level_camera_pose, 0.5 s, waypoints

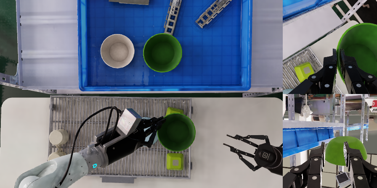R 235 1038 -82, -89 29 36, -37 2 -93, 25. L 22 996 -17, 70 60 38, 69 -42 -59, 5. Camera 1366, -4 100 7, 100 4 0
R559759230411529536463502407025 L506749246570560538569458441005

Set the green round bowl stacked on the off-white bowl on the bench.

R559759230411529536463502407026 L534788227564573524554479418000
